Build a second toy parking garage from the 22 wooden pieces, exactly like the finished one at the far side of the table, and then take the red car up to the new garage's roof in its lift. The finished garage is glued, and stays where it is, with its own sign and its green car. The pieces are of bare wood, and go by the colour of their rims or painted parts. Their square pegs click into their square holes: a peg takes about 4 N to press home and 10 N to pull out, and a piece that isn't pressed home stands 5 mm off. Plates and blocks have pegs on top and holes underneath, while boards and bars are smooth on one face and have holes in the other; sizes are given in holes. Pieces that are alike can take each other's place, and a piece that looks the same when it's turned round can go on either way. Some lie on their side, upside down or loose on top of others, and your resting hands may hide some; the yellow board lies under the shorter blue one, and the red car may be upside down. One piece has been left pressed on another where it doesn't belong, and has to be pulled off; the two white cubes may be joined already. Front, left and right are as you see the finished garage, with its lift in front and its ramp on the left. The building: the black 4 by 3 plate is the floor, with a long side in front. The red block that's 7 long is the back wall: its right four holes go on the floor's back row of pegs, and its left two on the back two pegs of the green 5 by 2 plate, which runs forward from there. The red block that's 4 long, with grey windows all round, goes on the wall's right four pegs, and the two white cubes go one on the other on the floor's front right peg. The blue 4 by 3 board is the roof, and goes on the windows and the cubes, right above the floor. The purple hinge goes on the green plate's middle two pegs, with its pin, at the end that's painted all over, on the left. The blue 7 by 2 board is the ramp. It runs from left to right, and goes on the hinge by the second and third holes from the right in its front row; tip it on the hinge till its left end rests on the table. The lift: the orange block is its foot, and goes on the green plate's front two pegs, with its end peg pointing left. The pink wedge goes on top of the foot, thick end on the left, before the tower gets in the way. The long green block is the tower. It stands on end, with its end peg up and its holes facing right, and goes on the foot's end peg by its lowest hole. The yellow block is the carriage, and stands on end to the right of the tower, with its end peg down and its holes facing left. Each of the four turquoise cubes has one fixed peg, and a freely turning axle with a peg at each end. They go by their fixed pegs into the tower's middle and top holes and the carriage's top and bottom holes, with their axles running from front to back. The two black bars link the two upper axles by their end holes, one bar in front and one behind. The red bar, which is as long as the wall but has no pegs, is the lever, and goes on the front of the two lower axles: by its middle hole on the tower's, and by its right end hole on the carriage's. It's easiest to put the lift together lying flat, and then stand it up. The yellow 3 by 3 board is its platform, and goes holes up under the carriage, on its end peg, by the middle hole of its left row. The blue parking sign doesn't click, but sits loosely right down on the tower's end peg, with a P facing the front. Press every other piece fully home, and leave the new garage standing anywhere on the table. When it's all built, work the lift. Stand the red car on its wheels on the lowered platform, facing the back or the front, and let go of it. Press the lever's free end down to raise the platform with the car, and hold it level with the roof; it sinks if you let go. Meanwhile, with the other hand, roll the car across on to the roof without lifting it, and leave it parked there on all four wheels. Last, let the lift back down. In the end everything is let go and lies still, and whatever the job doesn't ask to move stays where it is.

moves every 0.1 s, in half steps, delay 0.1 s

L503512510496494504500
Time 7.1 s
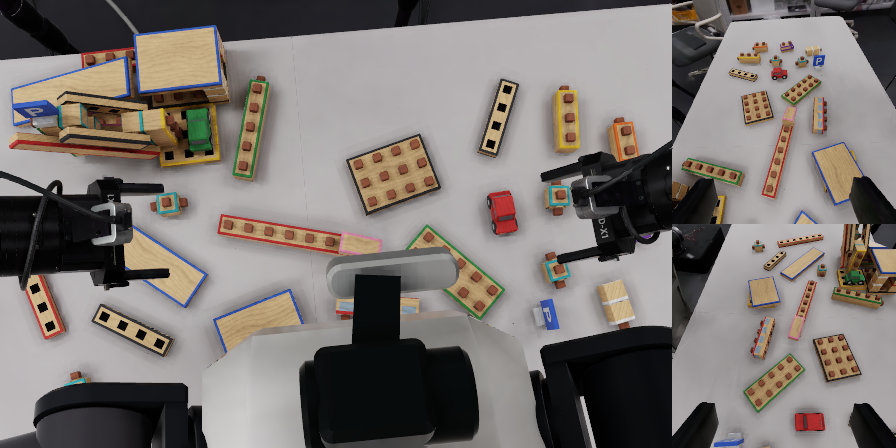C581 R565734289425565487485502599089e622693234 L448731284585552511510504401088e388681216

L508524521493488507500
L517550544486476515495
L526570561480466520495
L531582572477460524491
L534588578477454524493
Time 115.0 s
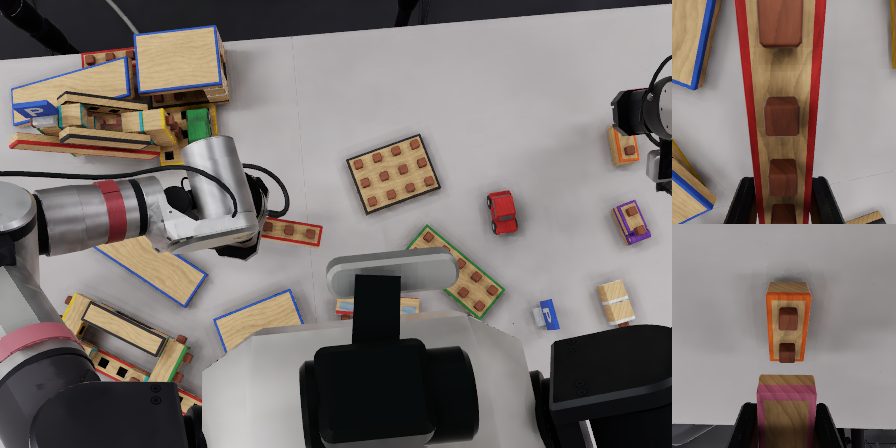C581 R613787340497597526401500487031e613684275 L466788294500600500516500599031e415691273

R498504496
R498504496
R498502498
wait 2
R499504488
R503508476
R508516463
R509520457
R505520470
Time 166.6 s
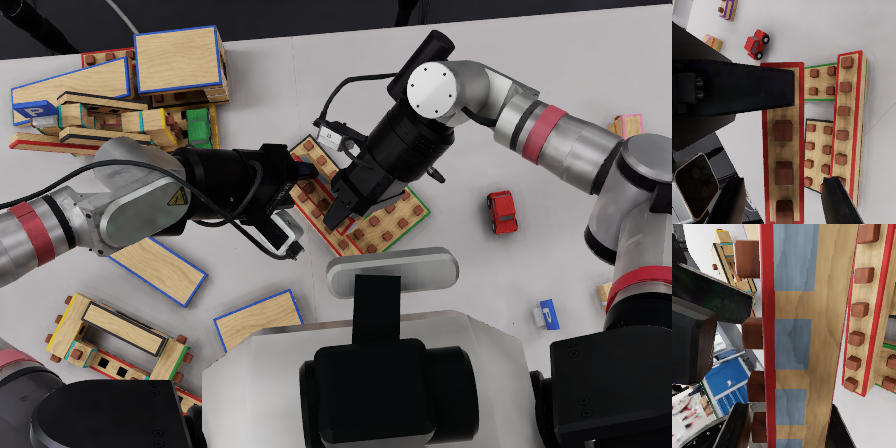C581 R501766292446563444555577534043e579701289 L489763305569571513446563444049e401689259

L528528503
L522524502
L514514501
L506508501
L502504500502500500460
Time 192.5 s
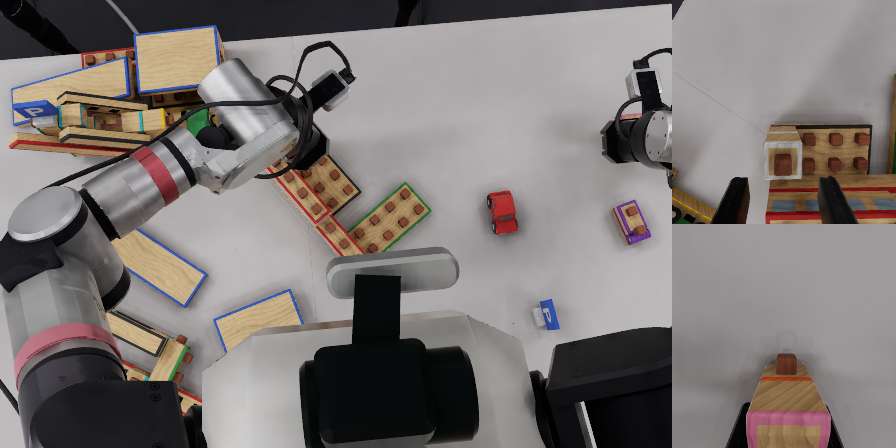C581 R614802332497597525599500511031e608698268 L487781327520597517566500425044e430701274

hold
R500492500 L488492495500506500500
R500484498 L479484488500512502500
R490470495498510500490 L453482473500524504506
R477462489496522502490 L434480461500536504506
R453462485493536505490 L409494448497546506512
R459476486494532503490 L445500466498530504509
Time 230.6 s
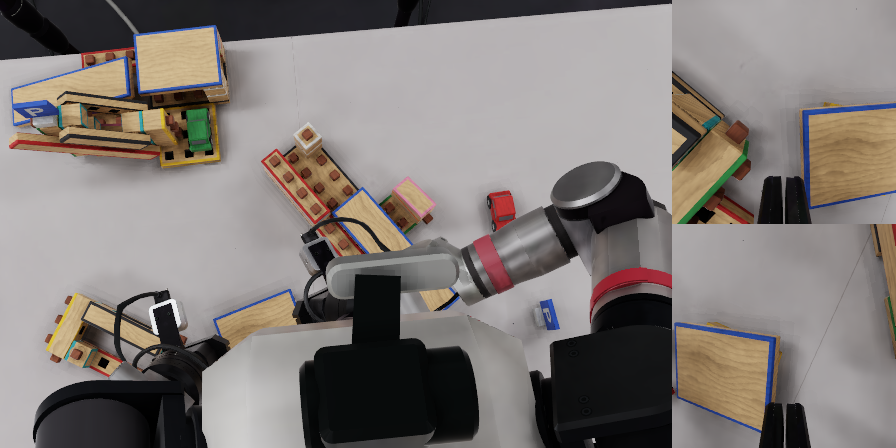C581 R492792263458591503583537542000e573709283 L451792246508596526593483534000e417699183

hold
R498506500 L502506500
R496514500 L504512502
R491522493502498502500 L505522507500500498500
R491528493 L507528507e545524489
R491530491 L508528505e558524482
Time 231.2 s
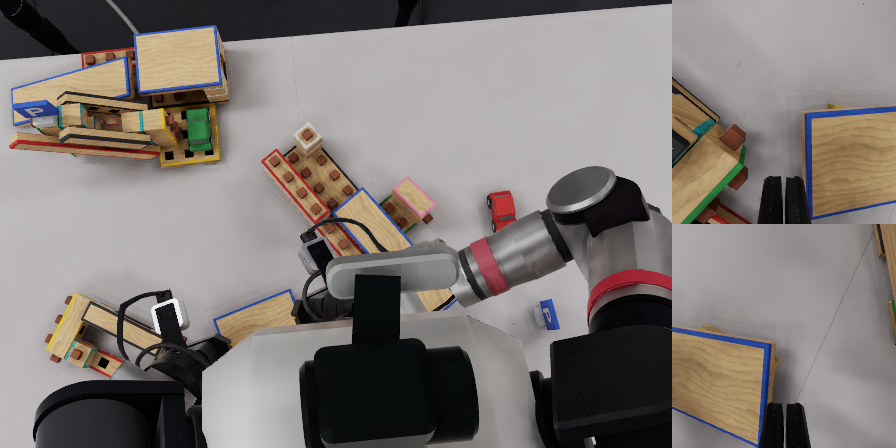C581 R491796263458591505583536542000e572710281 L452795247508596525593483533000e419701183

R491528493e497520475 L506526503
R489518491e497520475 L508520505
R487510491 L513510507e539516496
R483502492 L517504508e545514491
R481500492 L515502506
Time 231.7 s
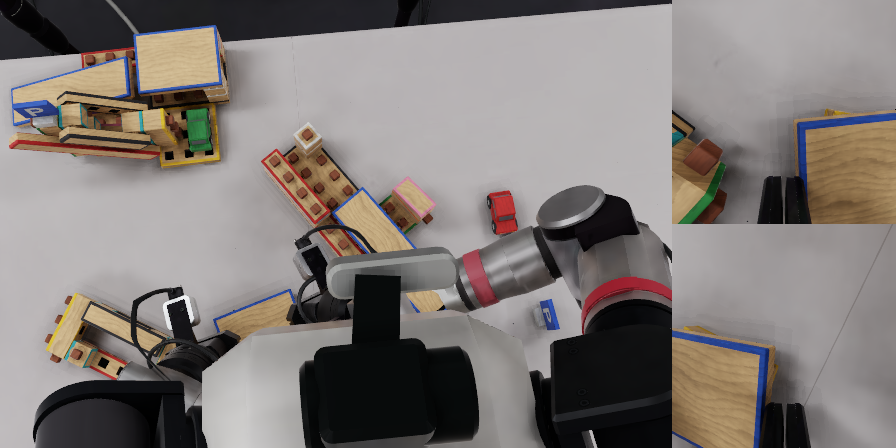C581 R490801262458591504583536542000e570714277 L454800248509596526593483533000e428705181

R481498492 L513500505
R479494488 L515498508
R479492488 L515498508e520506498
R479490486497498506500 L515498508e518506498
R481490486497498506500 L515496506
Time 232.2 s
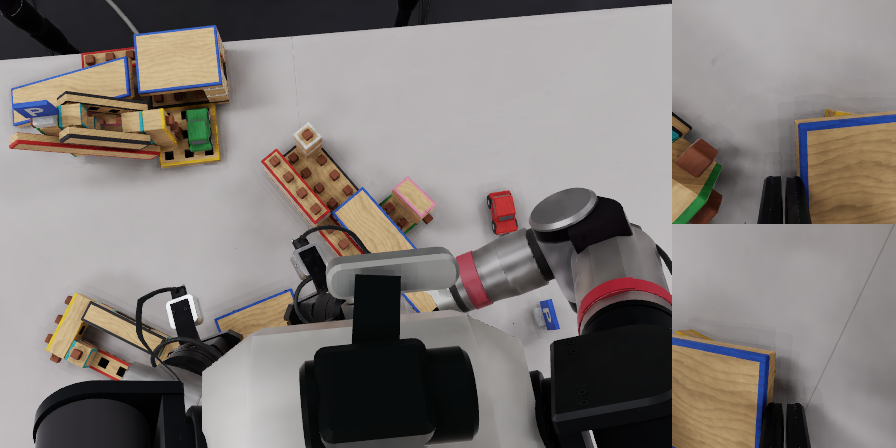C581 R489802262460592506584534542000e568714277 L455801248507597524593485534000e433706180

R481490486497498506500 L515496506
R481490486497498506500 L515496506
R481490486497498506500 L515496508
R481490486497498506500 L515496508
R481490486497498506500 L515496508
R481484486497498506500 L515490508
R481478486497498506500 L515484508
R483462492497502506500 L516468516502504496500
R484450496497504506500 L516456524502506496500
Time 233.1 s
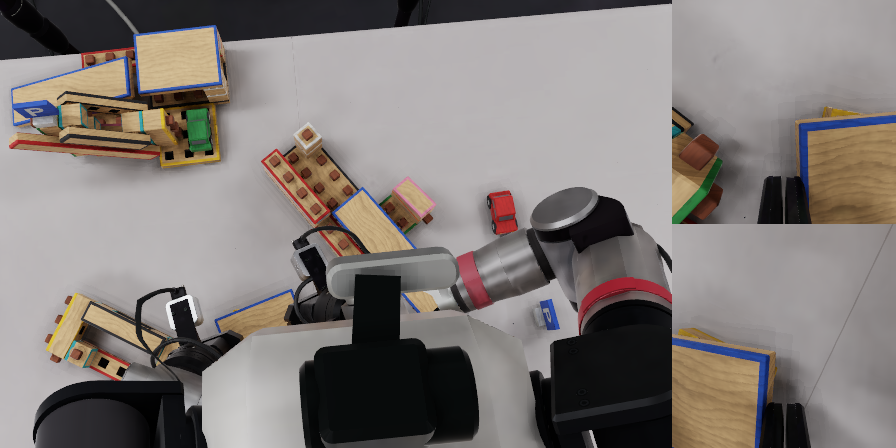C581 R489801262461592506584534542000e569714277 L455799248507597524593485534000e434706180

R491442507497514508500 L521448547503516494500e494512515
R498438518497522508500 L523444567503526494500e486526537
R503440526497530506500 L529442590505532494500
R505440531497534506500 L530444598504538496500
R505446533499536508500e528506483 L533450602507540495500
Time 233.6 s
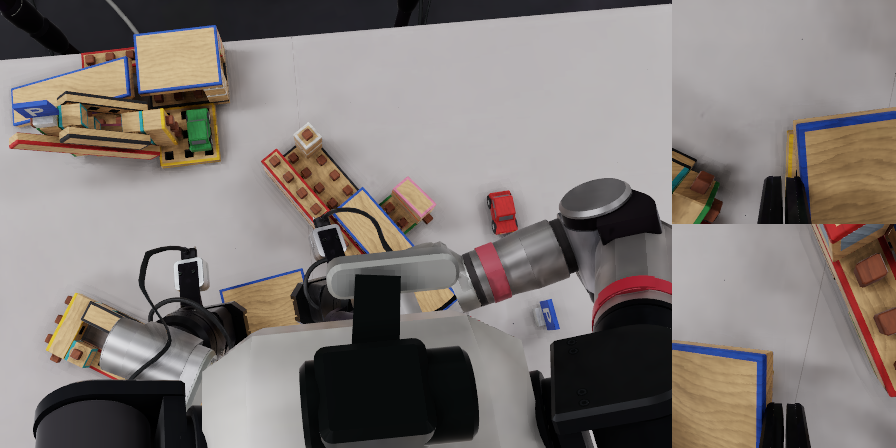C581 R493788269463592514591534523000e575712278 L457787261512597520598485514000e428711190

R502452534499536508500e522508480 L536456600505540494500
R499462532499536508500 L538466595503538494500
R496466538501536508500 L540472595503540494500e462510629
R496474540499536508500 L543482591502540496500e463498635
R494480542501536508500 L543488587500542496500
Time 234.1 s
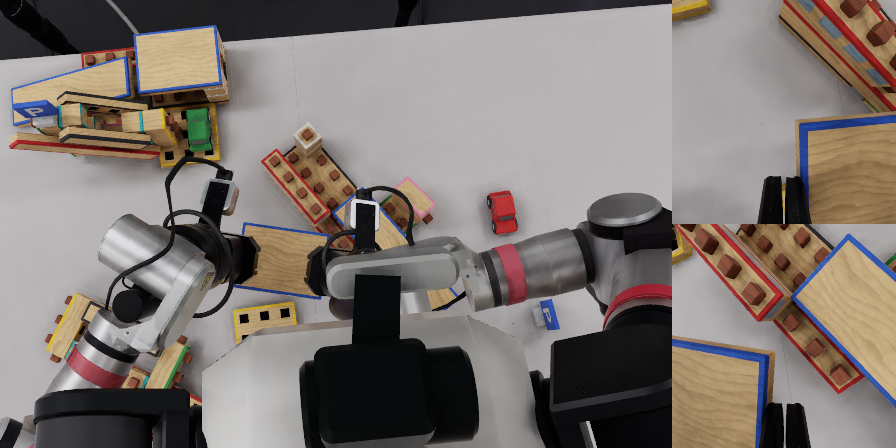C581 R499781279470592526594534490000e580713275 L462779285519597517597485480000e420717219

R493486544501536506500 L547494584498542496500
R491486545501536506500 L545496583500540496500
R493488550503538506500 L550496582499540494500e510470618
R491488549503538506500 L552496580499540494500e513460620
R487488551503536506500 L548496578500542498500
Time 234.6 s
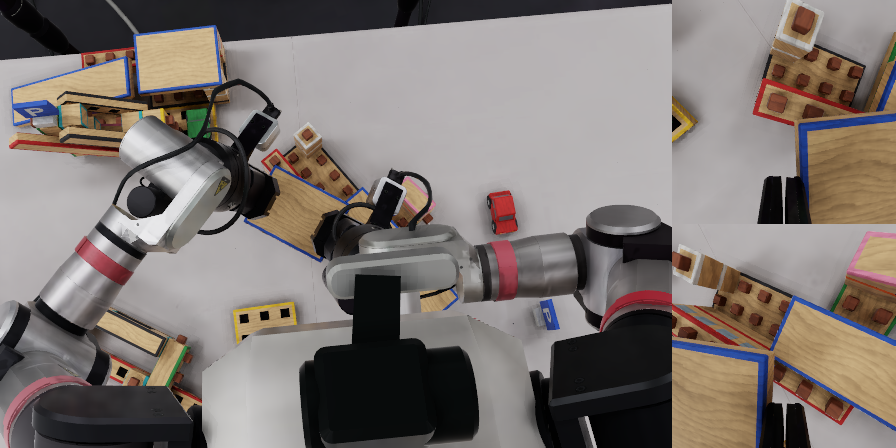C581 R502780290481592535584534458000e578715272 L470778309524597509583484447000e421713249

R488488555503536506500e471516485 L550498574498540498500
R489490549503532506500e473514485 L550500562498532496500
R488492541503526506500 L545502547496528496500e547466567
R485494529504514504500 L534504522496518498500e529472545
R484492520504508504500 L523504507498510498500
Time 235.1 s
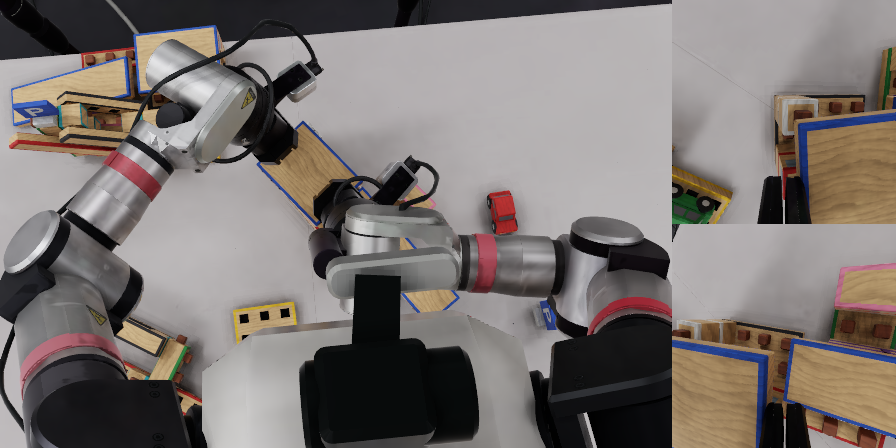C581 R503781300491591539569534436000e573718269 L477778327526597502564484425000e430705270

R486490515504504504500 L517506492496506498500
R486488515506500505500 L517502490
R487488513506500505500 L517500488
R485488510504500504500 L515502488
R485488510504498504500 L516502486
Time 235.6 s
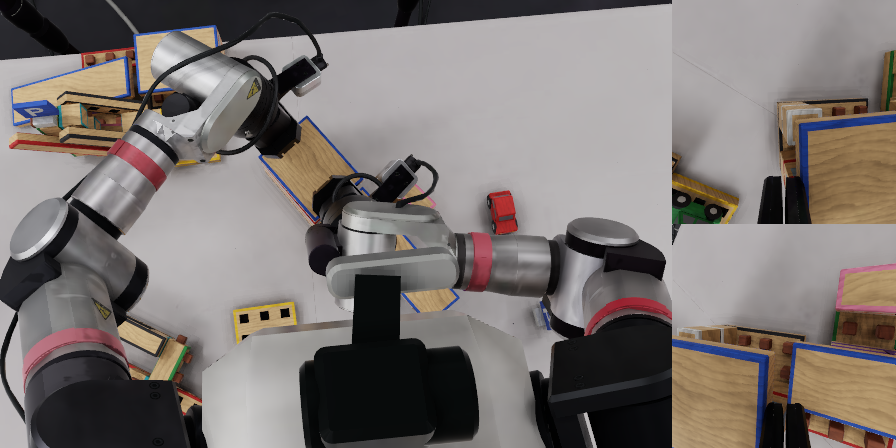C581 R503781301492592540567534434000e572718269 L478779328525597502563485424000e432704272

R485488510504498504500 L516502486
R487488513505498507500 L515500488
R487488513505500507500 L515502488
R485488510504500504500 L516502486
R483488508504498504500 L516502486
R485490510504498504500 L516500486
R485488510504498504500 L516502486
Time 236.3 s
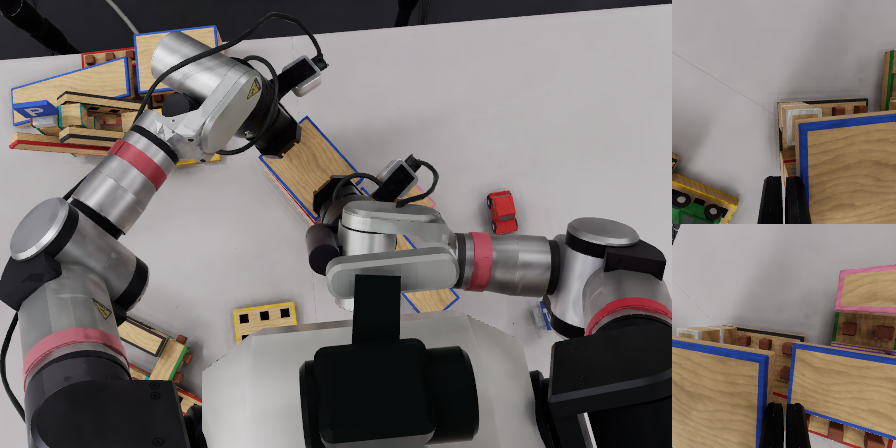C581 R503781301492592539567534434000e572718269 L478779328525597502563485424000e432704272

R483488510503498506500 L516502486
R483488510505498507500 L513502487
R485488510505500507500 L513502487
R485488510506500505500 L516502486
R485488510504498504500 L516502486
R485488510504498504500 L516502486
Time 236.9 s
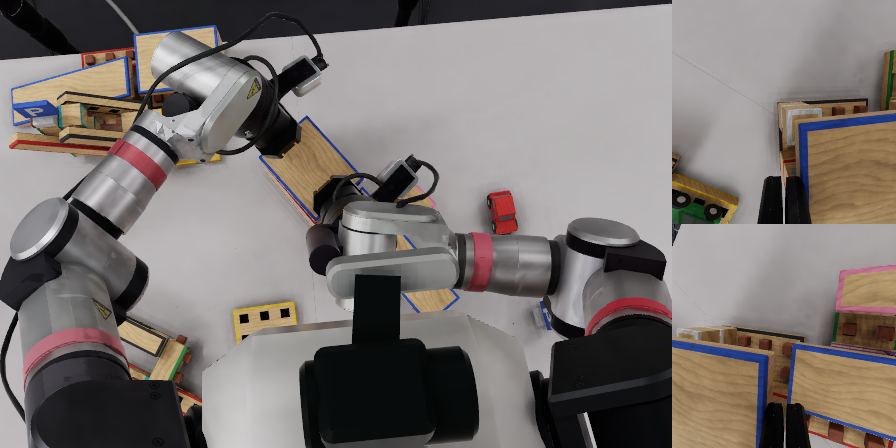C581 R503781301492591540567534434000e572718269 L478779328525597502563485424000e432704272

R483490510502500504500 L515506488494504495500
R483492512500502504500 L515512490492504495500
R481494512500502504500 L517512492492504495500
R483494512 L519510492492504495500
R483492510 L519506490494502495500
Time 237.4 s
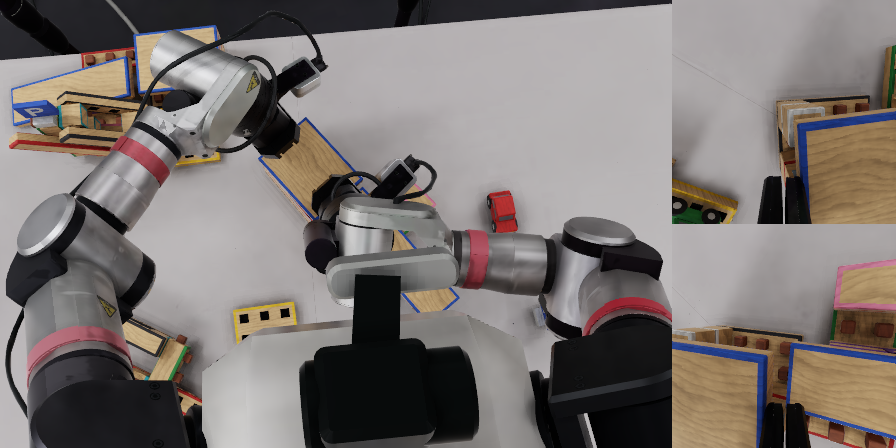C581 R503782301494592537566532432000e571719269 L478781328526597498561482423000e434703273

R483492512501500506500 L517504490e501492506
R483490510501500506500 L517502490e497492506
R481488512505498507500 L511502489
R481486512505498507500 L513500489
R481488510505498507500 L513500487
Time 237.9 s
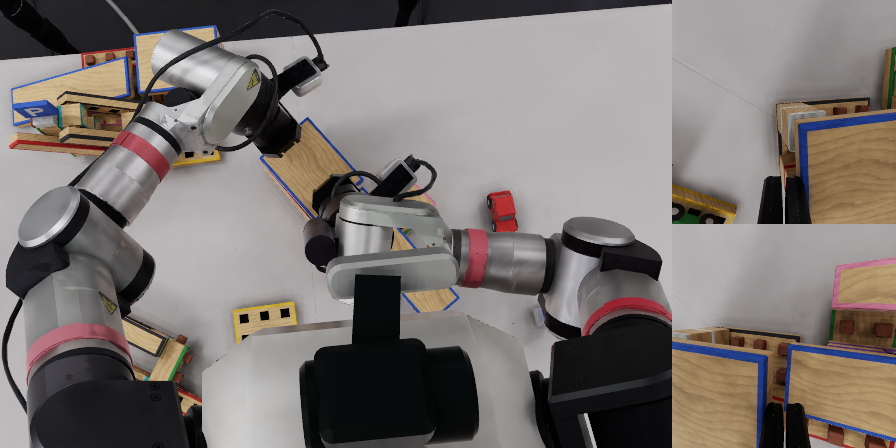C581 R503783301494593537566531432000e570719269 L478782329527596498561481423000e435702275

R483488510504498504500 L515500488
R483488510504498504500 L515502488
R483488510504500504500 L515502488
R483488510505500507500 L515502488
R485488512505500507500 L517500488
R485488510504498504500 L517500488
R485488510504498504500 L517500488
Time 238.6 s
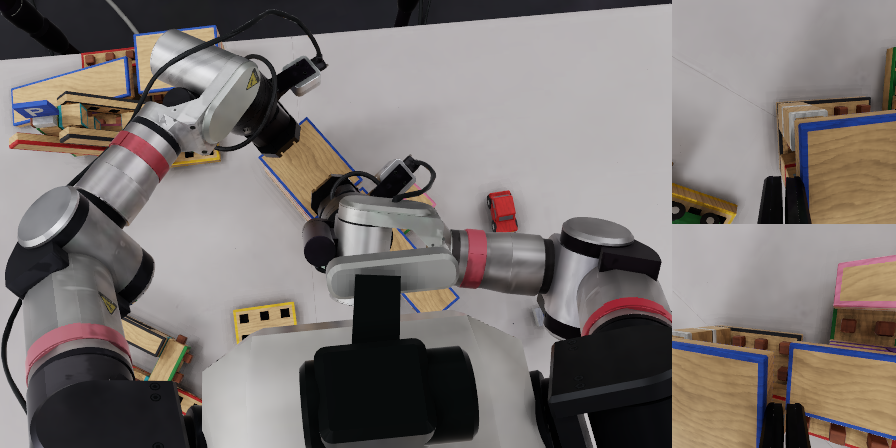C581 R502783301493593537566532432000e570719269 L478782329527596498561481423000e435702275

R485488510504498504500 L517500488
R485488510504500504500 L517502488496504498500
R487490511503502506500 L519504488496506498500
R487490511503502506500 L519504488496504498500
R485492510 L520504486
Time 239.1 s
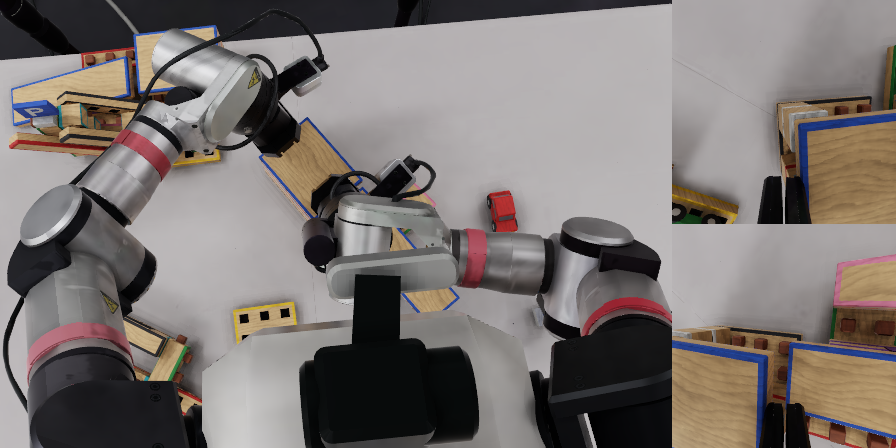C581 R502783301494593536566531431000e570719269 L478782329526596497561481423000e435702275

R485494510 L517504488
R485494510504498504500 L517506488
R485494510504498504500 L517508488
R485496510504498504500 L518508486
R485494510504498504500 L518506486e503494506
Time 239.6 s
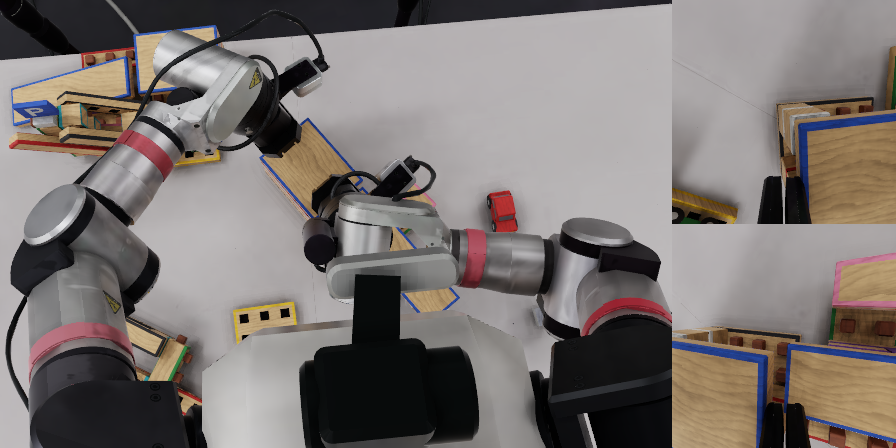C581 R502784301494593536565531431000e570719269 L478783329526596497561481423000e436702275

R485492510504498504500 L518504486e503494506
R483490510505500507500 L516502486494502497500
R483488510505500507500 L516502486494502497500
R483488510504498504500 L516500486
R483488510504498504500 L516500486
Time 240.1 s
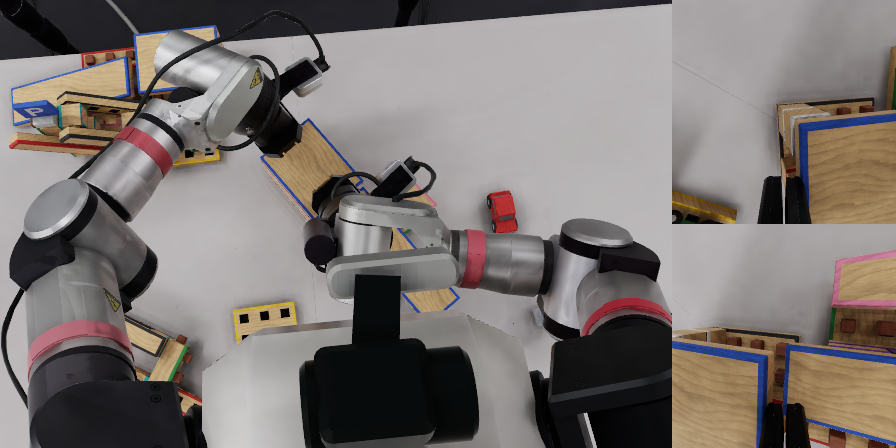C581 R503785301494593536565531431000e570719269 L478784329526596497561481423000e436701276

R483488510504498504500 L516502486
R483488510505498507500 L516502486
R483488510505498507500 L516502486
R485488508503500506500 L513502489
R487488507504500504500 L511502491
R492488501504498504500 L506500497
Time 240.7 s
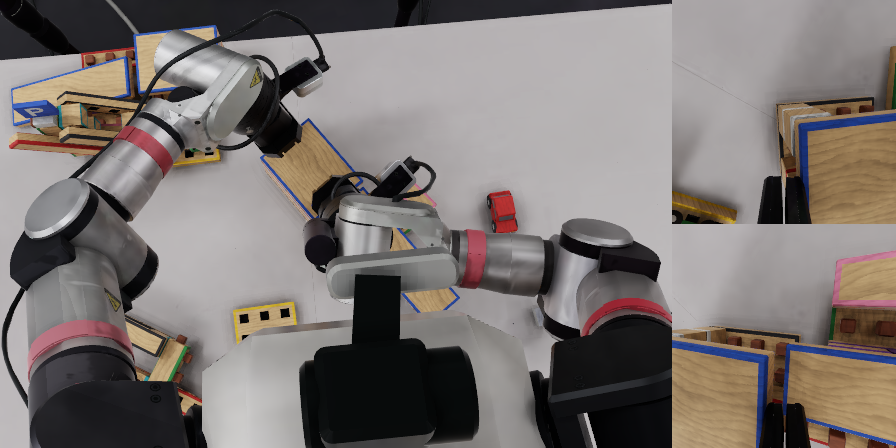C581 R503785301494593536565531431000e570719269 L478784329526596497560481423000e436701276

R499488494504498504500 L500498504
R503480490 L497484506
R507476487 L495472508500498502500
R525466495500488498500 L495480508
R542458502498478496500 L500492504
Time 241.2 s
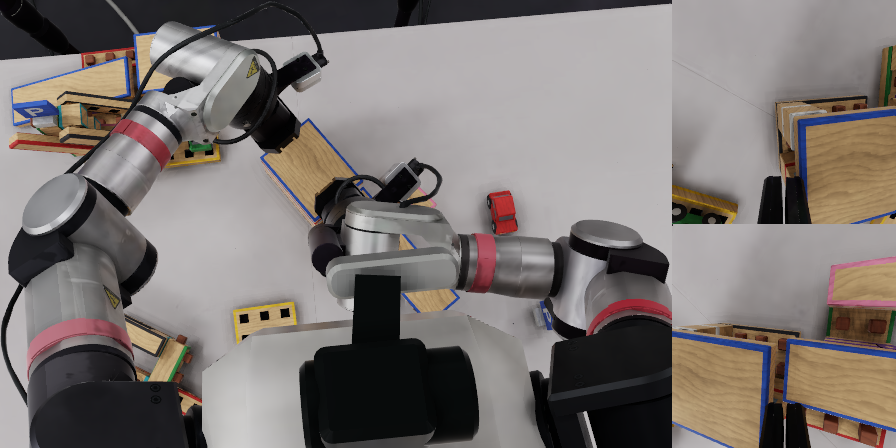C581 R504780299491592537567533433000e575717269 L478781330527596495560479423000e436699278

R573458514497462490500 L498498500
R597462516495446487500
R614466520498438486500 L507486477501490512500
R618468521498434486500e620400509 L517470454499480524500
R613472518497438488500e603398497 L529480433501476530500e478488502
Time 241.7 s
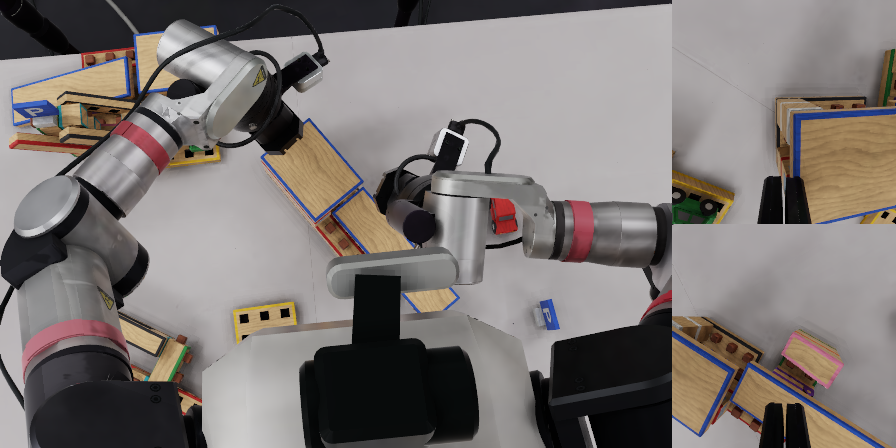C581 R528771302487595528593522470000e598702275 L479778327521598496567483428000e434699277

R605474515499444492500 L530496425502472534500e499488508
R573482512499462494500 L520512444503484526500
R545488509500478496500 L515520469503494512500
R518494502500488500500 L503518488501496506500
R506498499 L503514494e503486512
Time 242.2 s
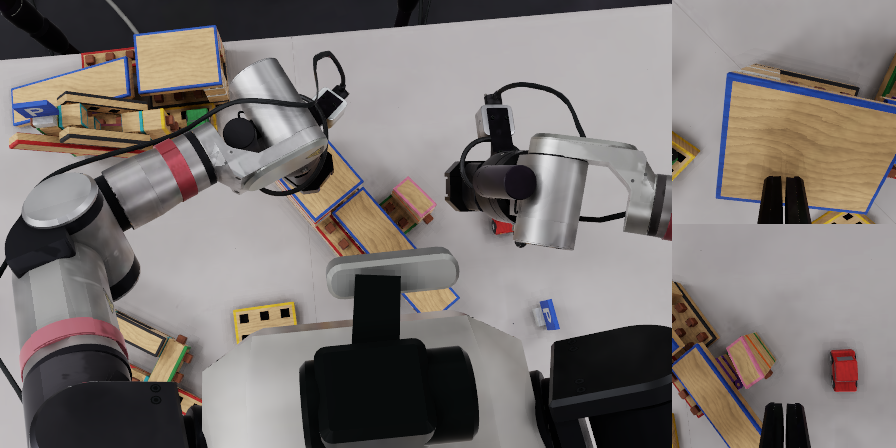C581 R547766306483596522599516507000e615683274 L484779314500600500580500440000e434699277

L500506500e499482514
L496500504
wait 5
L500502500
L500504500
L500504500e499486510
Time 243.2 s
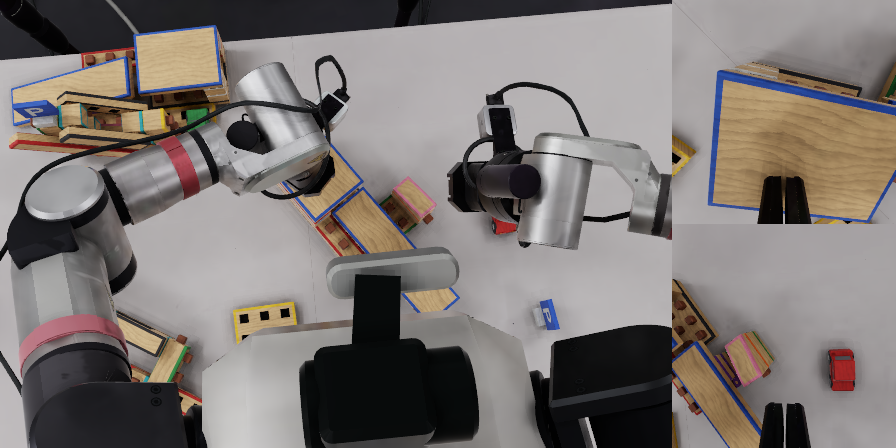C581 R548766305483596521598516507000e615682274 L484780314500600500581500441000e435697279

L502504498e501484512
L498502502
L498504500
L498504500
L498506500
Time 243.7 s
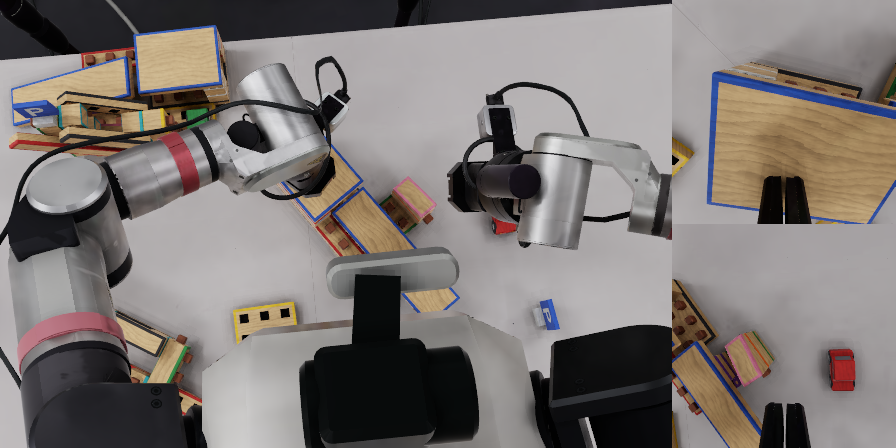C581 R548766305483596521598516507000e615682274 L484781314500600500581500441000e435695280

L498508500e501490508
L498508500e501488508
L498506500
L498508500
L498508500
L498508500
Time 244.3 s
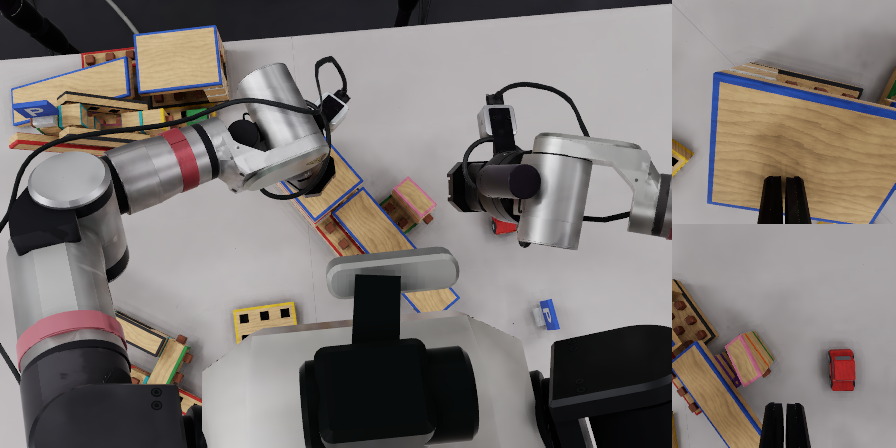C581 R548766305483596521598516507000e615682274 L484782314500600500581500441000e435694281

L498508500
L498508500
L498510500
L498510500e502492504
L498510498e501492506
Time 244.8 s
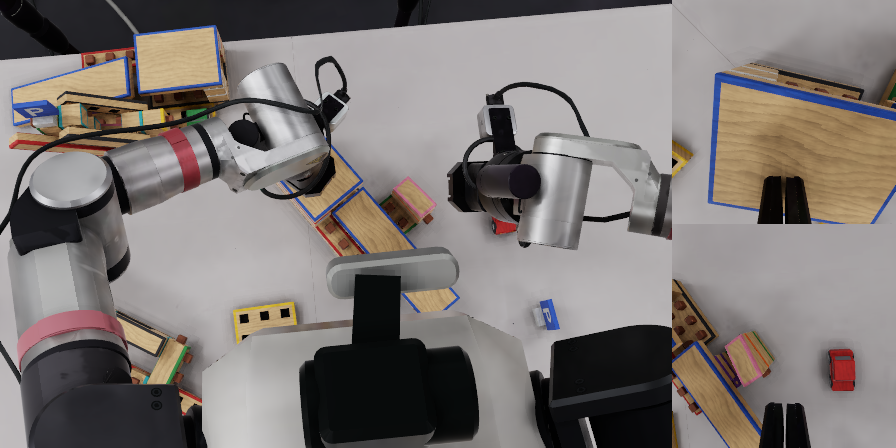C581 R548766305483596521598516507000e615682274 L485782314500600500581500441000e435694281

L498506498
L498506498
L498508498
L498508500
L498510498
L498510498
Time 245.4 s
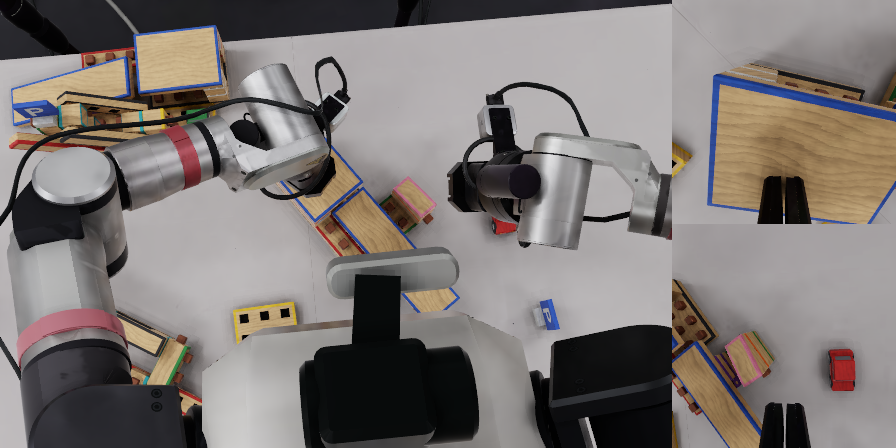C581 R548766305483596521598516507000e615682274 L485782314500600500581500441000e436692282

L500500500
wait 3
L500494500
L500486500
R488504495500492500500 L488470497
R475510487500484500500 L477462493
R449520470502470500514 L447462486
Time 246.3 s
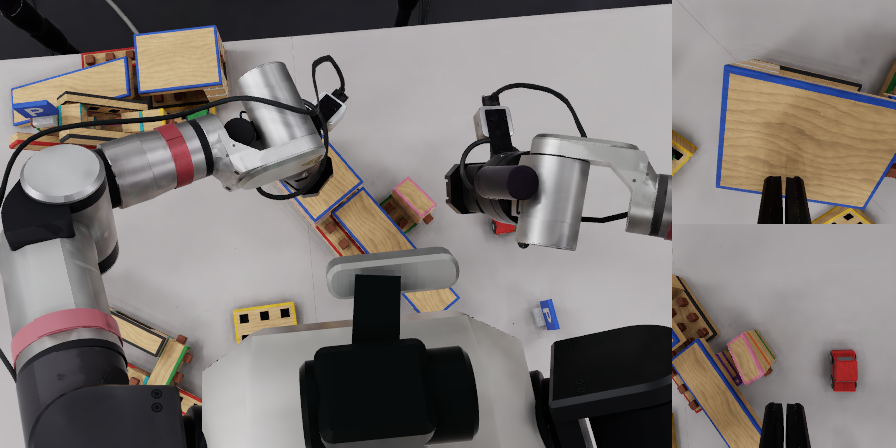C581 R546766304482596521598516511000e614683274 L483779313500600500581500441000e432690282

R430526456502456500508 L424466478
R409532444502446502513 L398476471
R403536443504442502507 L389482466
R398538439506438505515 L381484463
R398538441507438507511 L383484463
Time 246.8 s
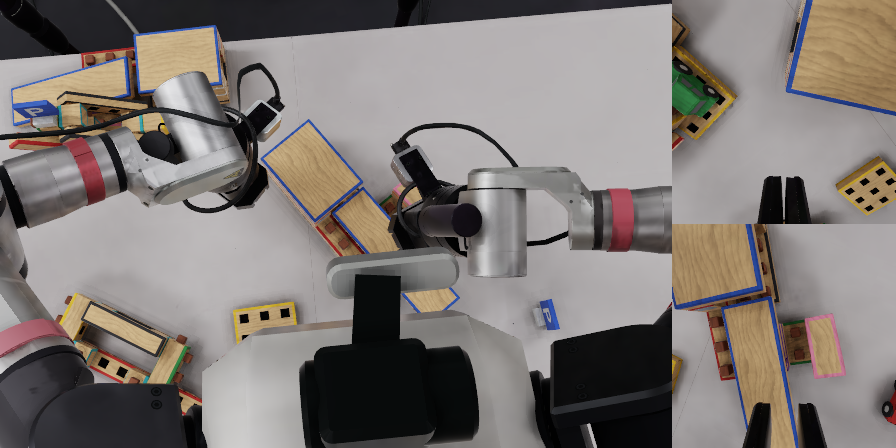C581 R525774292472595513582516554018e603694279 L459771307500600500580500441000e411681274

R400538439509440507516 L383482465
R400538439511440507511 L381482465
R398538439511440509516 L393484468
R398536441513440509511 L405486470
R400536441515442510513 L434490479
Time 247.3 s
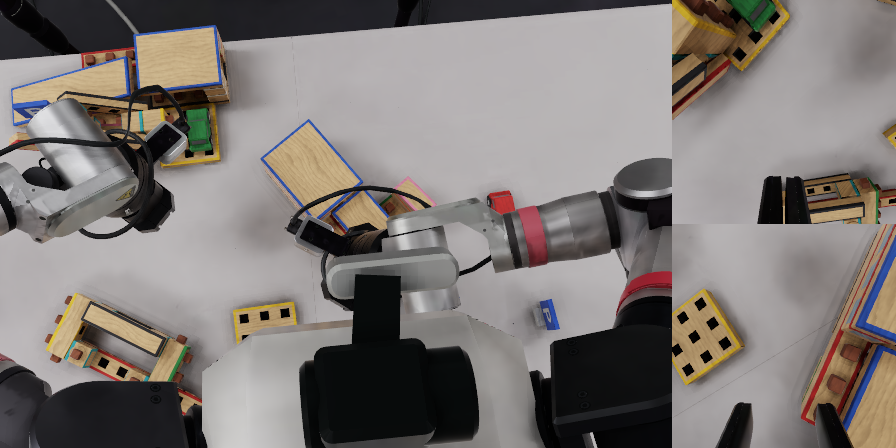C581 R498784276460592503539514591043e583705283 L429767298500600500580500440000e394670260

R400536441517442512508 L455494487
R409534446515448512500 L483498494
R419532453515454512500 L494500499
R445522468511468507500e447512486
R466514478508478505500
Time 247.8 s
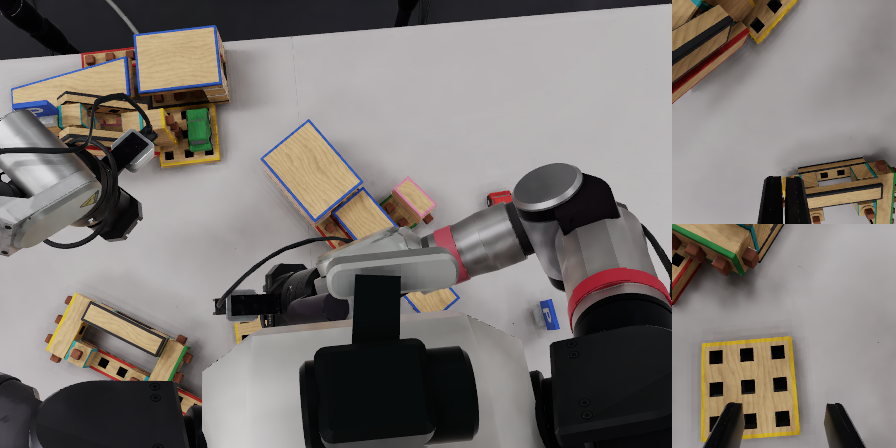C581 R474792262451587495492501600053e561710282 L421766296500600500581500441000e390665255

R485508488502492502500
R496504496
hold
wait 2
R498516500
R498532502
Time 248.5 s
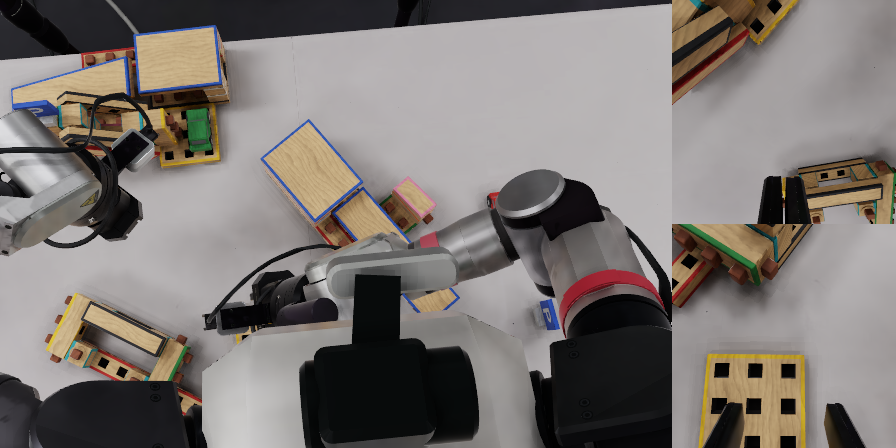C581 R471794260450586493485499599053e557711281 L421766296500600500580500441000e390665255

R500532500
R502524500
R500516498
R502512498
R500506498
